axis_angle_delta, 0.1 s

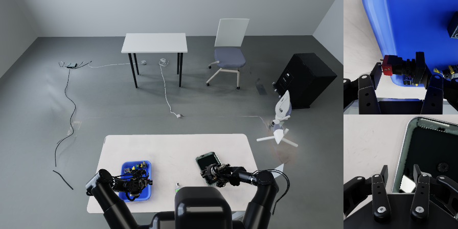R 414 -154 86, 36 25 -90, 58 -81 0, 45. L 338 263 75, 43 -5 -90, 1 100 -5, 63. Camera -44 71 1294, 62 1 -78, 2 -100 0

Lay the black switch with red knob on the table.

right position: 2.7 -2.9 0.5; rotation: -0.01 -0.23 -0.97 3.9; gripper: 4.5
left position: 2.2 -2.8 0.0; rotation: -0.47 -0.71 -0.52 0.7; gripper: 2.2
